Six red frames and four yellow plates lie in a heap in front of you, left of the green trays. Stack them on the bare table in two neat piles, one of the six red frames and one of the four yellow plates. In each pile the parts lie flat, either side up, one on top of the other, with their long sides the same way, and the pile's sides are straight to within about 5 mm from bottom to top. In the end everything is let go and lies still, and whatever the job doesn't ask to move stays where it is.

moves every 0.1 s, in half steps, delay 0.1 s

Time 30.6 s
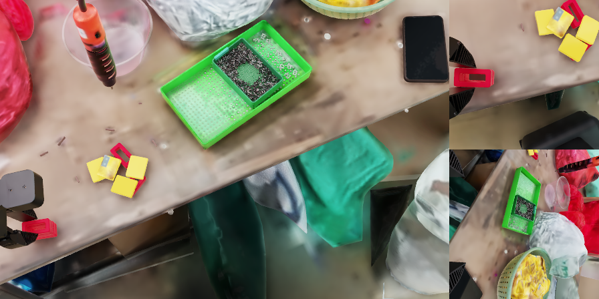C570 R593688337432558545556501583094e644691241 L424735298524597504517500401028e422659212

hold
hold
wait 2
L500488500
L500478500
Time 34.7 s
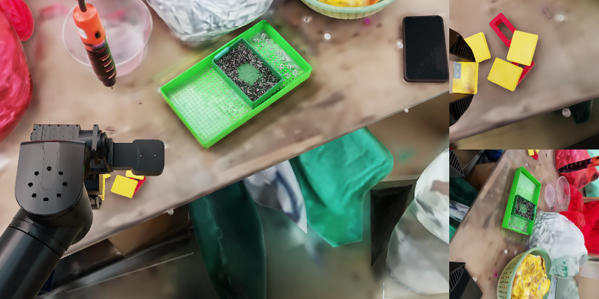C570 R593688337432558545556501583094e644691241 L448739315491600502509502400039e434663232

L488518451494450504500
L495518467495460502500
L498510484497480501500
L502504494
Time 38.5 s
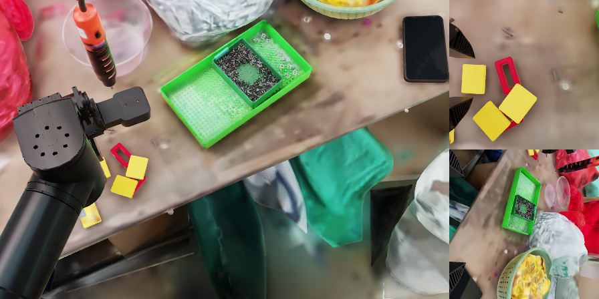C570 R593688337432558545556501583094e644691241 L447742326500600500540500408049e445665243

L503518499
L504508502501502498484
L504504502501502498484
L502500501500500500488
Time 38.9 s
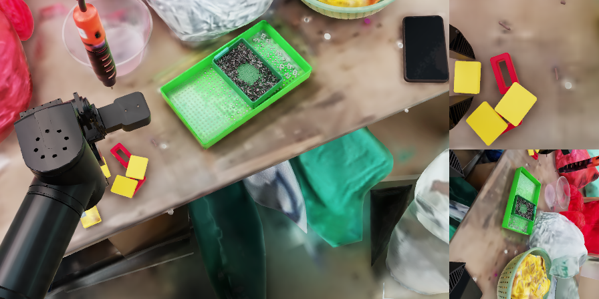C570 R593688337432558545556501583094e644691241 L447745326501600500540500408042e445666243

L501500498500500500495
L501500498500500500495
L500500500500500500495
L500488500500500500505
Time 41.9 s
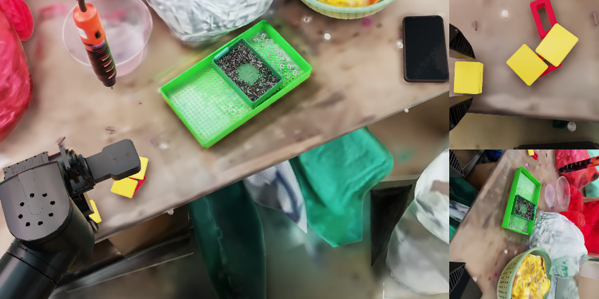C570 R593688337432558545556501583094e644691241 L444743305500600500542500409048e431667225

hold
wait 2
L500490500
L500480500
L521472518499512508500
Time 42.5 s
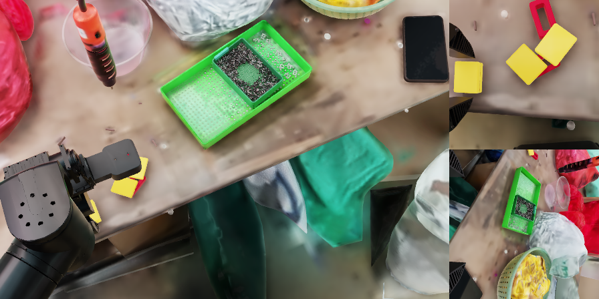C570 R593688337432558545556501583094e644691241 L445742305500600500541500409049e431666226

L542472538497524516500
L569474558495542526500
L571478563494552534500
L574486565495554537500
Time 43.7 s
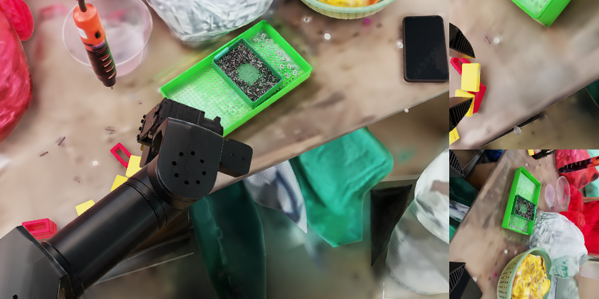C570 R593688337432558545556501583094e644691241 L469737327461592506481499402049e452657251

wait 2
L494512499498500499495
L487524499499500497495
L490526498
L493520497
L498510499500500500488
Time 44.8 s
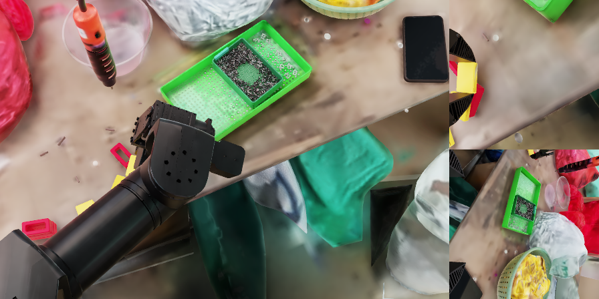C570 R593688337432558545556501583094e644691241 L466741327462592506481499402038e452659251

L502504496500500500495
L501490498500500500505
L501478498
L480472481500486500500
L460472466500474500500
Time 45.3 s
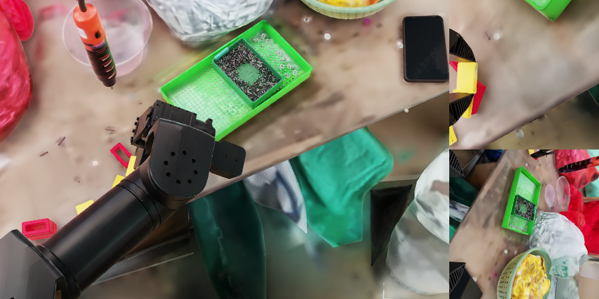C570 R593688337432558545556501583094e644691241 L466739326462592505483498402038e451658250

L443480450501458498500
L438486441503448499500
L439496439503448499500
L443504441503450499500
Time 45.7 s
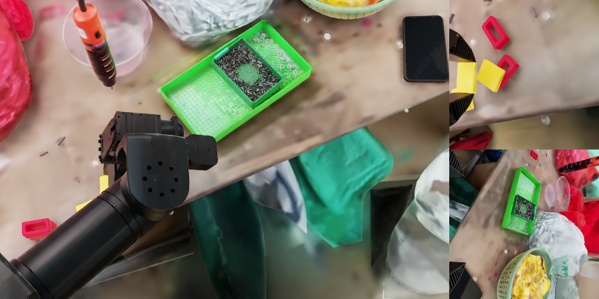C570 R593688337432558545556501583094e644691241 L454736315463593494514499401038e445657246

L455510452500458500500e488492493
L469514467500466500500e497488501
L482502490502484501500
L494496499
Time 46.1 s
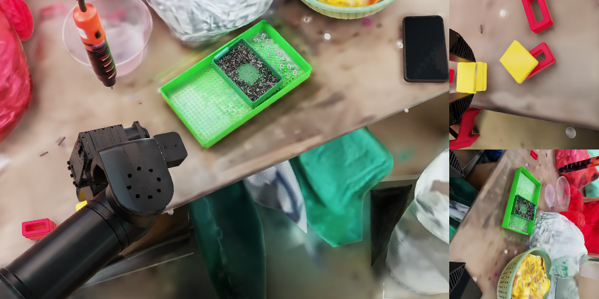C570 R593688337432558545556501583094e644691241 L446738306466593484541499409038e443657244

L497496501
L498496504
L498496504
L498496504
L499496502
hold
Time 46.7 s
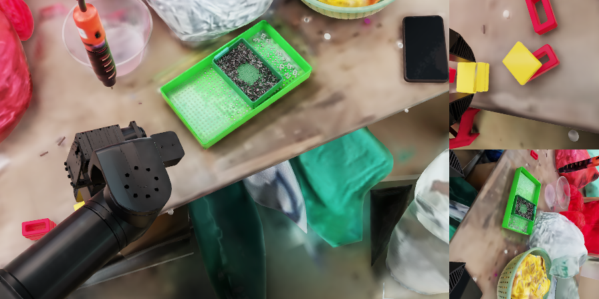C570 R593688337432558545556501583094e644691241 L446738306466593484541500409039e442657244

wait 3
L498504499500498500500
L496510498
L498512499
L501510498
L503506499e505490509
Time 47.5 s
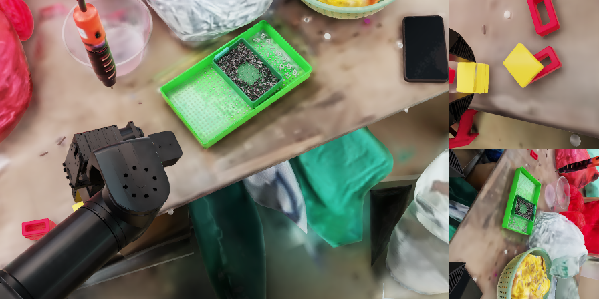C570 R593688337432558545556501583094e644691241 L445739306466593484542500409039e442657244

L503506499e507488509
hold
hold
hold
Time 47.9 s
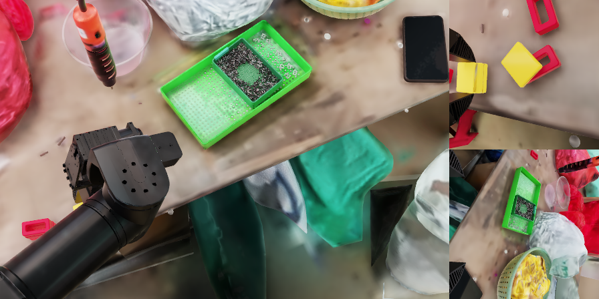C570 R593688337432558545556501583094e644691241 L445740306467593484542500409039e443656244

hold
L502502501499500502514
L502502501499498502511
L500502500500498500508
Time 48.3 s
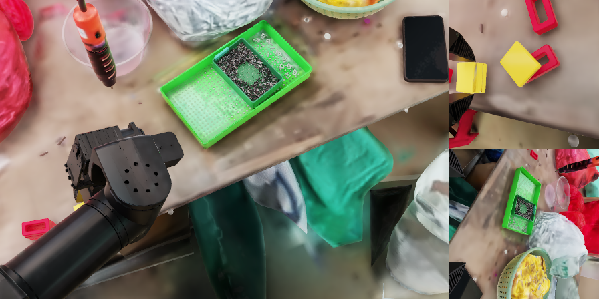C570 R593688337432558545556501583094e644691241 L445740306466593484542500409044e443656245

L499500497
hold
hold
hold
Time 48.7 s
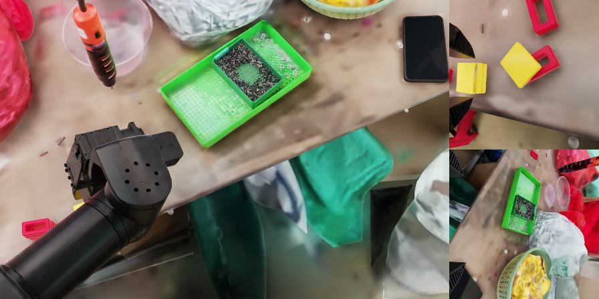C570 R593688337432558545556501583094e644691241 L445740306466593484543500410049e443656245

L500490500
L500480500
L508478517501516498500
L513482532499532497500
L520488545500550496493e493474497
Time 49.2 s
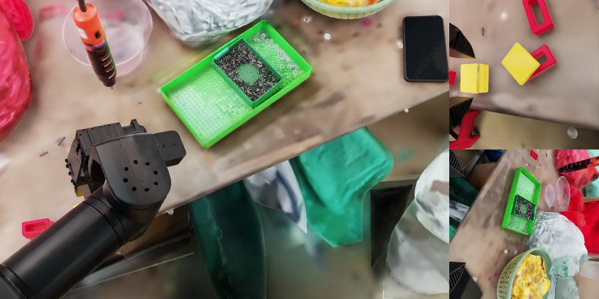C570 R593688337432558545556501583094e644691241 L447737307466593486536498407049e442654244

L523490553501562492493e488474493
L522492551499566491491
L522496551501564494494
L521498553501564494493
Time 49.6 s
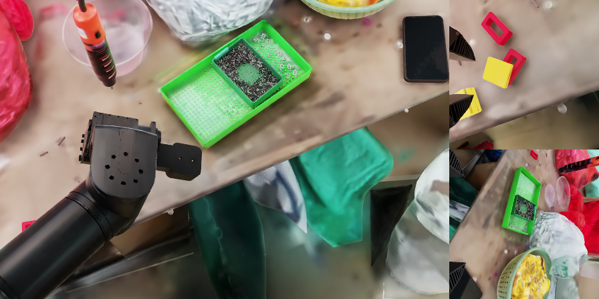C570 R593688337432558545556501583094e644691241 L453736318469595500491497400041e441650244

L521500553499564493495
L517504551501562494500
L517506551501560494500e519506517
L510510537500548496500e519510517
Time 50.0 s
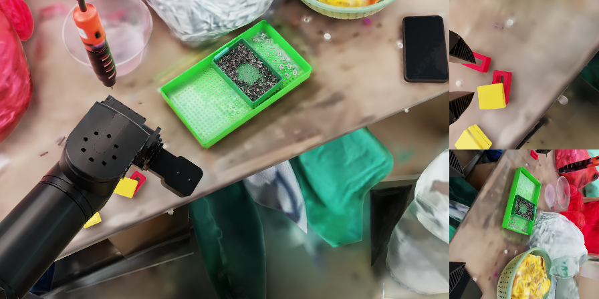C570 R593688337432558545556501583094e644691241 L458737328477597513446498416035e442648245

L510512528501538494500
L503508512499520497500
L496502505
hold
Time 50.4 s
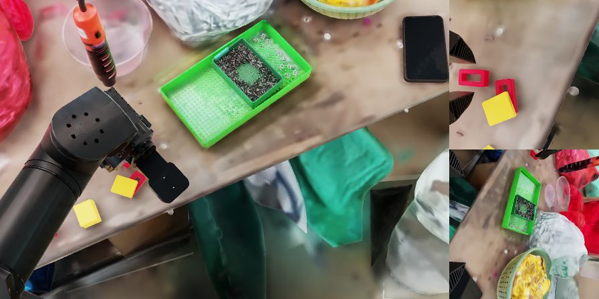C570 R593688337432558545556501583094e644691241 L460739333483597517429500430035e445649248

hold
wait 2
L498516499
L496530500
L496530500
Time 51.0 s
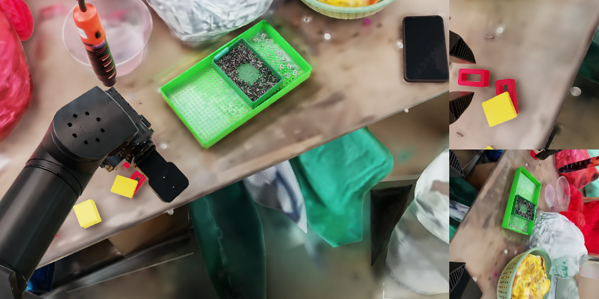C570 R593688337432558545556501583094e644691241 L459740333483597517429500430035e446650248

L497518501
L499508502502502501482
L501504503502502501482
L502502501501500498486
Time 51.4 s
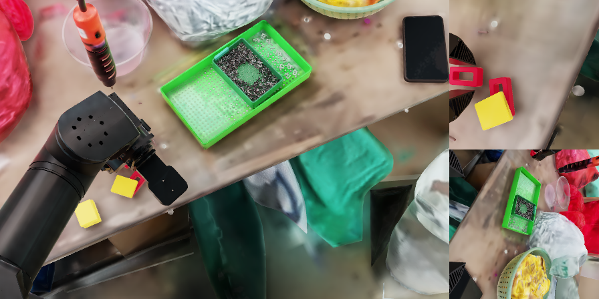C570 R593688337432558545556501583094e644691241 L459744333483597517428500430027e447651249

L500500500501500498494
L500500500500500500494
L500500500500500500494
L499488502500500500504
L499474502
L482450486500484500500e466492472
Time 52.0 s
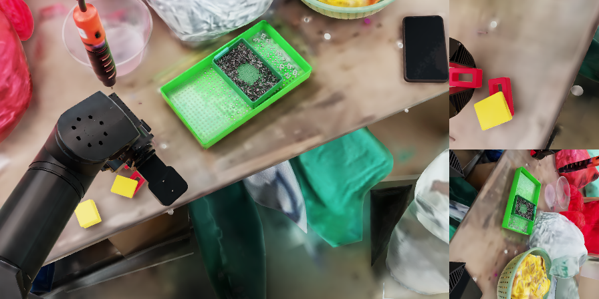C570 R593688337432558545556501583094e644691241 L459743333483597517428500430023e446651247

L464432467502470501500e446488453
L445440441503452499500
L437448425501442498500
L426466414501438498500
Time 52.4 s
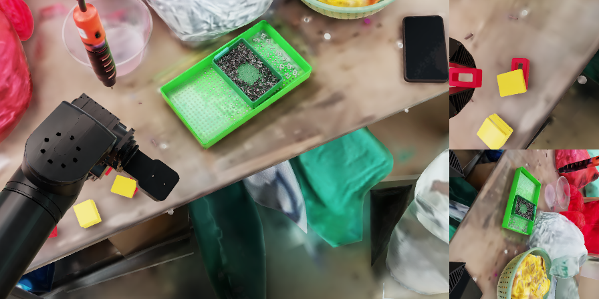C570 R593688337432558545556501583094e644691241 L449732324478597512450499413023e436649238

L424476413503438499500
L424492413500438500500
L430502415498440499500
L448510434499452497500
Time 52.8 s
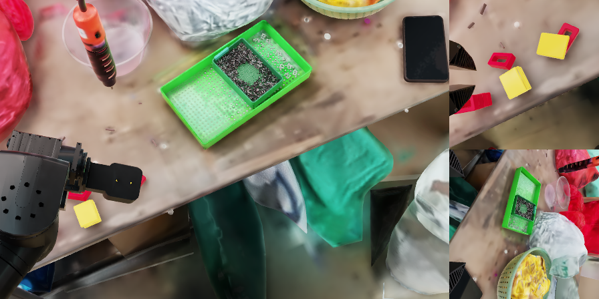C570 R593688337432558545556501583094e644691241 L432728306475597501495500400018e426649225

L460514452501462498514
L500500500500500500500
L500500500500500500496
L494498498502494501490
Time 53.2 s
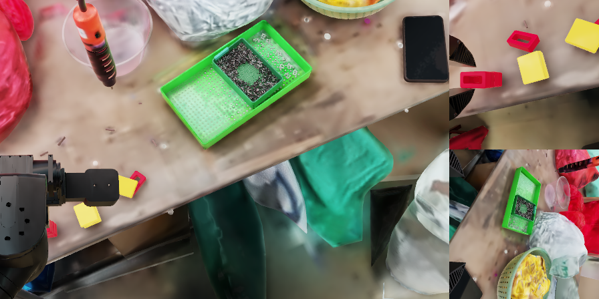C570 R593688337432558545556501583094e644691241 L427730300476597497512500401027e424650220

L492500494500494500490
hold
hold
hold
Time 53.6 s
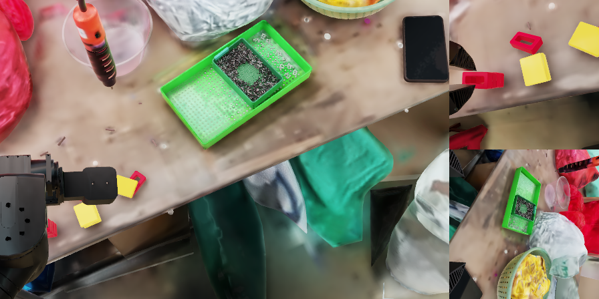C570 R593688337432558545556501583094e644691241 L426730299476597497514500401017e425650221

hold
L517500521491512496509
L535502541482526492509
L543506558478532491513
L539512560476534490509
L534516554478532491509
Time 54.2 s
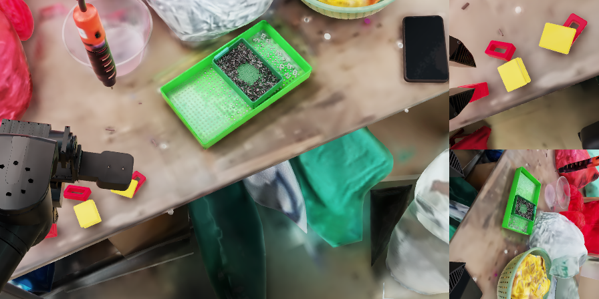C570 R593688337432558545556501583094e644691241 L434731307481597488494486401028e431650232

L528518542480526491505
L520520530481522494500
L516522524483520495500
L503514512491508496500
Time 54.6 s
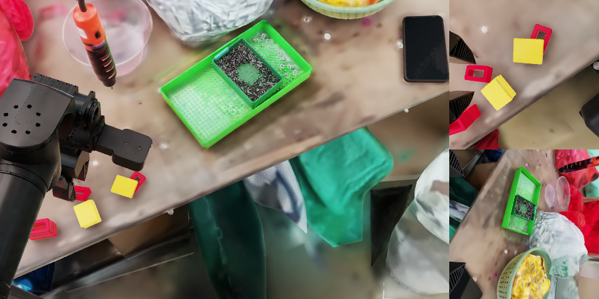C570 R593688337432558545556501583094e644691241 L441734316483596477473474407034e445653247

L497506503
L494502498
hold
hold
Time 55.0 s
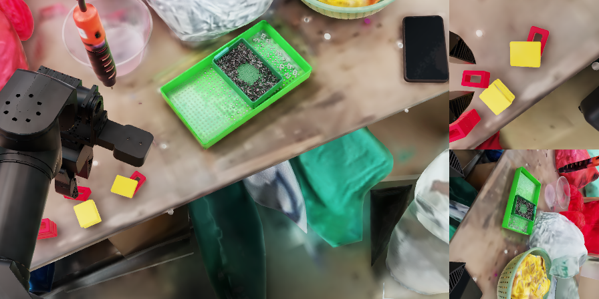C570 R593688337432558545556501583094e644691241 L441736317484596475471472409034e450655250

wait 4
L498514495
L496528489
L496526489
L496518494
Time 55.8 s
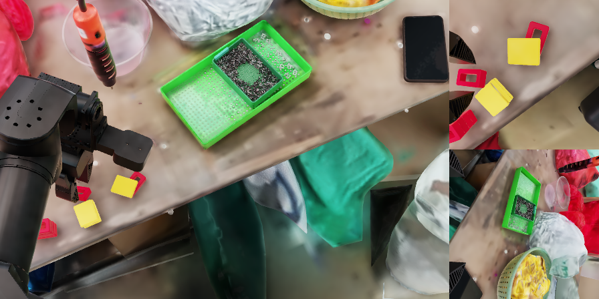C570 R593688337432558545556501583094e644691241 L440739315484596475471472409034e450656250

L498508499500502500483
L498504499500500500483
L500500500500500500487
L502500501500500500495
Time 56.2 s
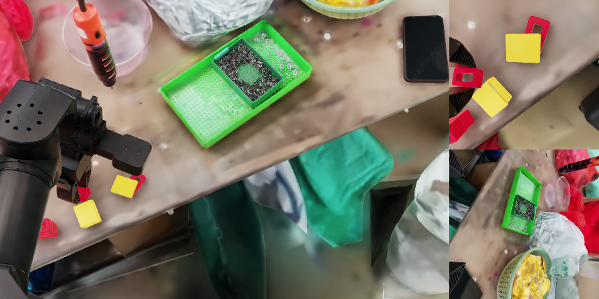C570 R593688337432558545556501583094e644691241 L440740315484596475471471409024e449657249

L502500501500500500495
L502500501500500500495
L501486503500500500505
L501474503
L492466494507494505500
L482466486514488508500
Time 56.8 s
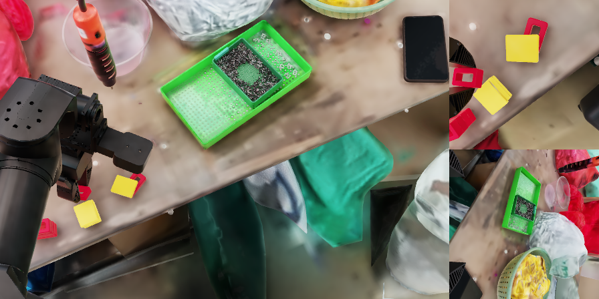C570 R593688337432558545556501583094e644691241 L440738315484596475472471408024e447655248

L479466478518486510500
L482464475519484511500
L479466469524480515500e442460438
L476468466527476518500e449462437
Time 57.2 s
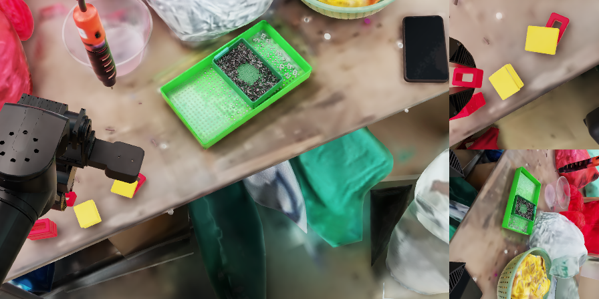C570 R593688337432558545556501583094e644691241 L435732310479597485487482403024e435650237

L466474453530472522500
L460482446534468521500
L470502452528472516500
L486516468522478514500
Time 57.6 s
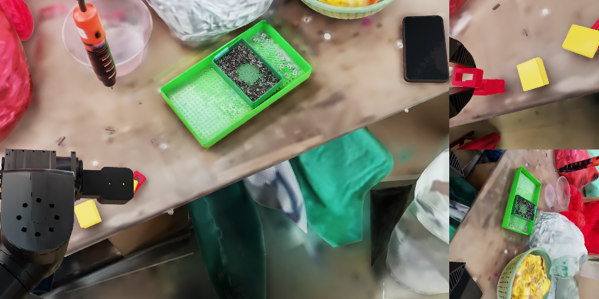C570 R593688337432558545556501583094e644691241 L427727301466594501510504401024e425646224

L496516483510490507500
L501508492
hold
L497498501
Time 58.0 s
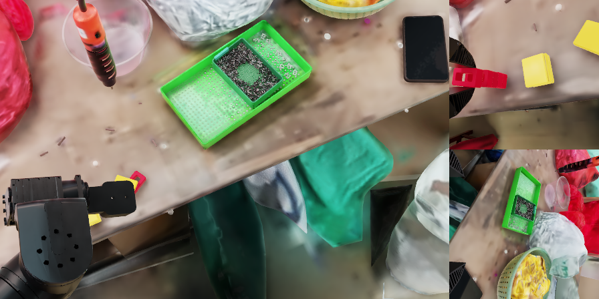C570 R593688337432558545556501583094e644691241 L426730298462592504516511402024e424648221

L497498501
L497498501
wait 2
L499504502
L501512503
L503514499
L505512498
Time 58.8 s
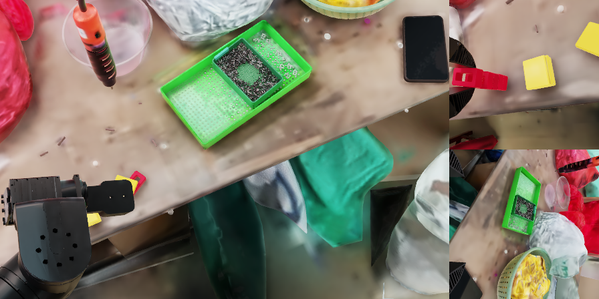C570 R593688337432558545556501583094e644691241 L426730298462592505516512402024e424649221

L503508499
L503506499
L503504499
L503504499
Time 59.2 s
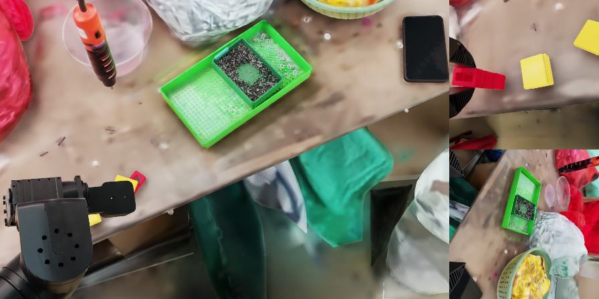C570 R593688337432558545556501583094e644691241 L426731298462592505516512402024e424649221

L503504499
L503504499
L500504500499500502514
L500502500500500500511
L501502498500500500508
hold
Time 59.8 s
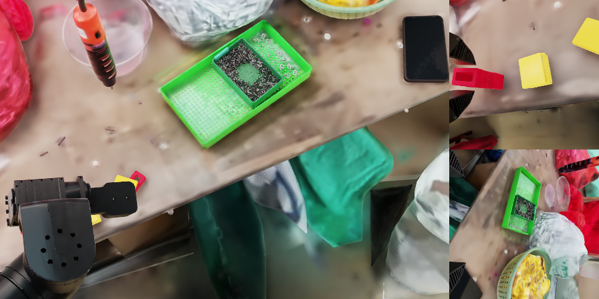C570 R593688337432558545556501583094e644691241 L426732298461592505516512402033e424649221

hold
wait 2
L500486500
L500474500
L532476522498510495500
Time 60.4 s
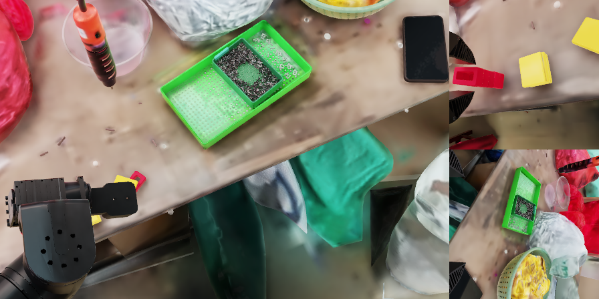C570 R593688337432558545556501583094e644691241 L427731298461592505516512402034e425649222

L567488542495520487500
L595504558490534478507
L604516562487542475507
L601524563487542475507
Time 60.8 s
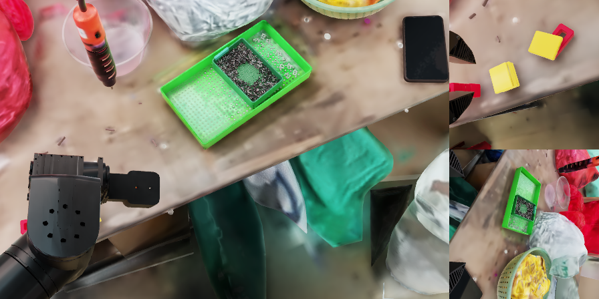C570 R593688337432558545556501583094e644691241 L441730306473596505498505400037e428649227

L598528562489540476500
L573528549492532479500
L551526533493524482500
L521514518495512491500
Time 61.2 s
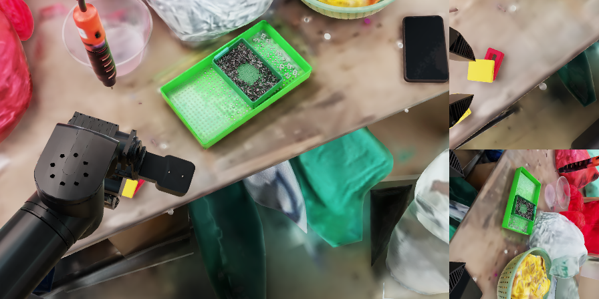C570 R593688337432558545556501583094e644691241 L459736316490600502471499404041e435652237

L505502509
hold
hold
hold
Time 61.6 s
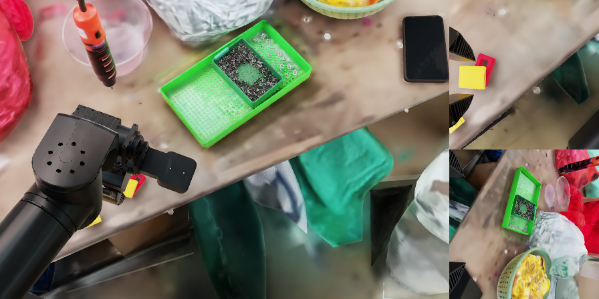C570 R593688337432558545556501583094e644691241 L461737318493600501468499405042e437653239

L498514499499498497500
L498528499500498496500
L499530497
L499520497
L500510500500500500483
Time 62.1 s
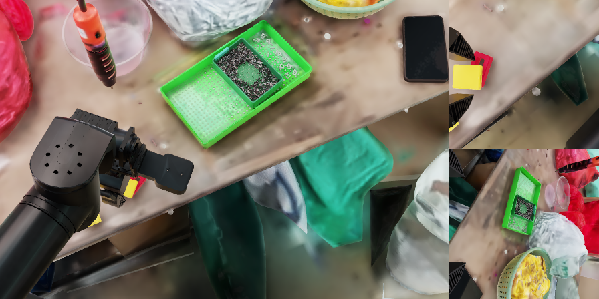C570 R593688337432558545556501583094e644691241 L461741318495600501469499405042e437655239

L500504500500500500483
L500502500500500500487
L500502500500500500495
L500502500500500500495
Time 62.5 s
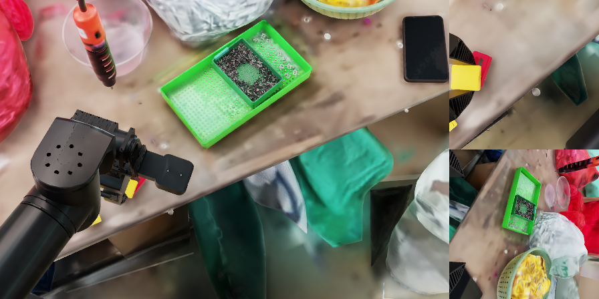C570 R593688337432558545556501583094e644691241 L461741318495600501469499405031e437655239

L500502500500500500495
L500490500500500500505
L500478500
L490472493500514500500
L477472488502526501500
L464478478503540503500
L462482473505550504500
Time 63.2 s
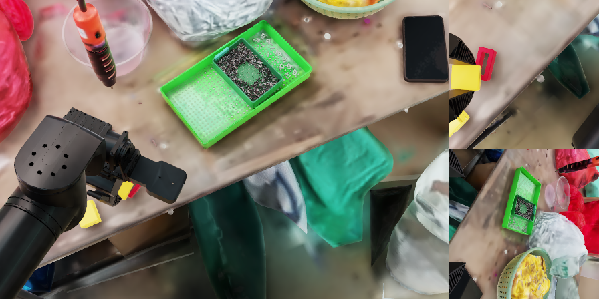C570 R593688337432558545556501583094e644691241 L458737316495600502456499410031e435652237

L458486471505552504500
L456488470505554504500
L455494472505552504500
L457498473503548503500
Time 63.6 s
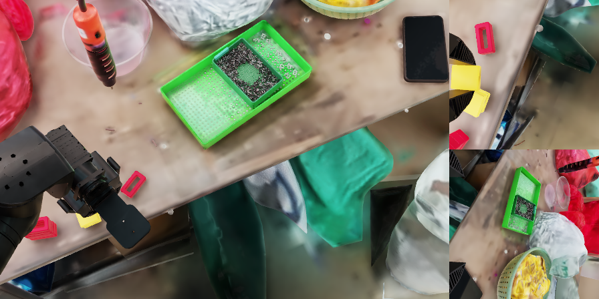C570 R593688337432558545556501583094e644691241 L451735310494600508424501435031e430648232

L467502479503540503500
L475506487503532503500e496504494
L487504494501516503500e499508497
hold
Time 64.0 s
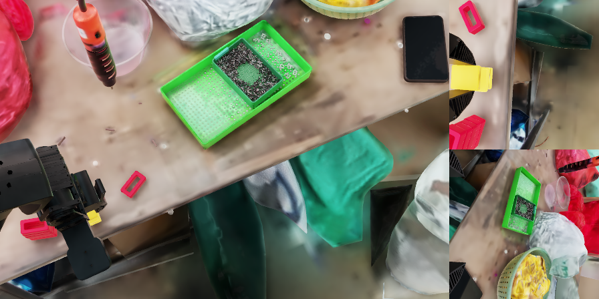C570 R593688337432558545556501583094e644691241 L445736306494599511410499457031e429646230

hold
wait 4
L501504498
L501510498
L501510498
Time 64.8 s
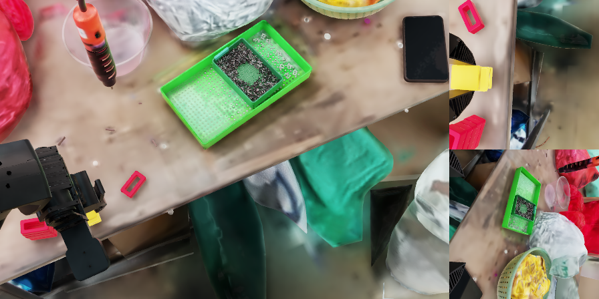C570 R593688337432558545556501583094e644691241 L445737306494599511410500457031e429647230

L501508498
L500506500
L500504500
L500504500
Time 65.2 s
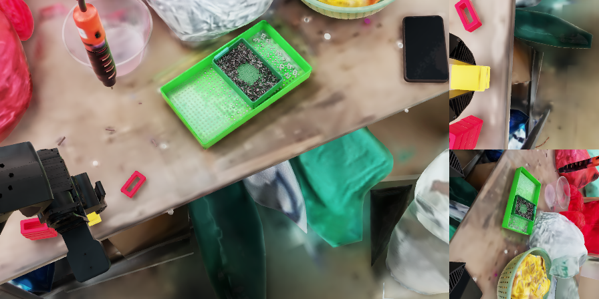C570 R593688337432558545556501583094e644691241 L445738306494599511410500457031e429648230

hold
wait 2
L502502501500500500514
L502502501500500500511
L501500498500500500508
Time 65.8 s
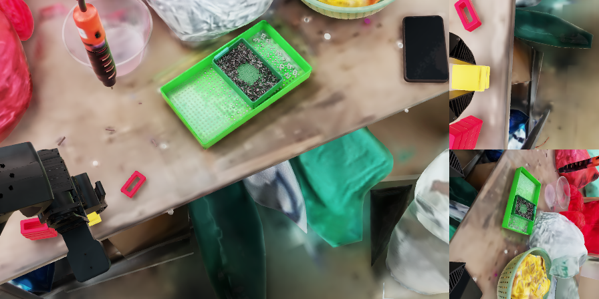C570 R593688337432558545556501583094e644691241 L445739306494599511410500457036e429648230

hold
hold
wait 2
L500490500
L500480500
